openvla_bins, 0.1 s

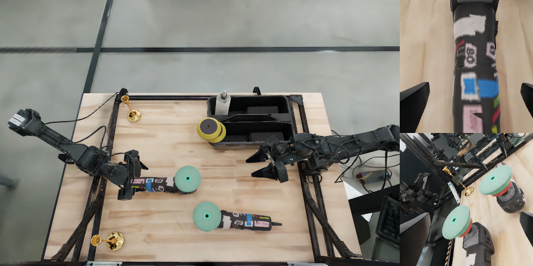R 180 117 832, -95 31 8, -5 -39 92, 81. L -220 182 955, 65 34 68, -2 90 -43, 81. Camera 1040, -1 -42 -91

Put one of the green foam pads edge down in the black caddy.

115 130 132 112 143 130 255 128 128 128 128 128 128 255
